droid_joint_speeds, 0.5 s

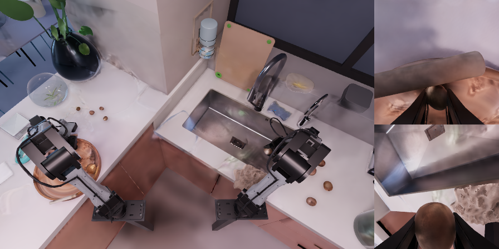R joints -47 107 60 -46 -29 9, 259 -411 20, 32 37 -87, -77 -44 -47, 38. L joints 46 112 72 -42 8 47, 281 505 23, 19 0 -98, -4 -100 -1, 22. Camera -135 -20 968, 49 -1 -87, -1 -100 1

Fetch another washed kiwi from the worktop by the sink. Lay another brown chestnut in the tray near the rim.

[0.28, -0.10, -0.16, 0.24, -0.31, 0.21, 0.67, 0.00, 0.00, 0.01, -0.02, 0.00, -0.01, 0.66]
